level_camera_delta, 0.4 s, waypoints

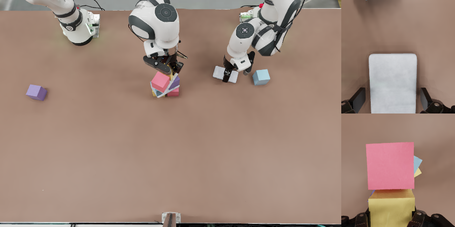R -28 879 523, 0 100 0, -86 0 50, 55. L 282 1047 589, 0 100 1, -32 1 -95, 86. Camera 1053, -2 94 33, 100 2 0

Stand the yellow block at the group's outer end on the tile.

R500502500500499500531 L499501499500500500489
